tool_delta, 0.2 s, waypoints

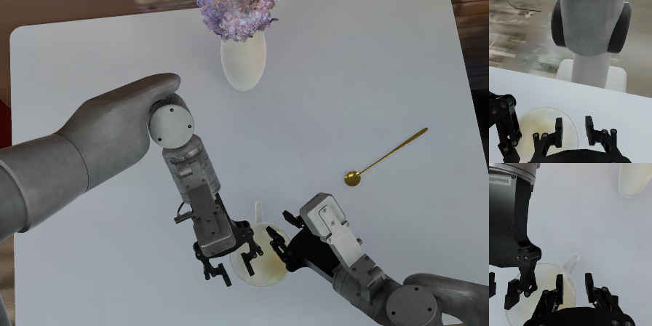R 59 915 132, -59 60 54, 72 9 69, 28. L -12 917 69, 35 58 -73, -91 4 -41, 30. Camera 1010, 0 97 25, 100 0 0

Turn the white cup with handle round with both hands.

R497494499499500502502 L494503496496497500499
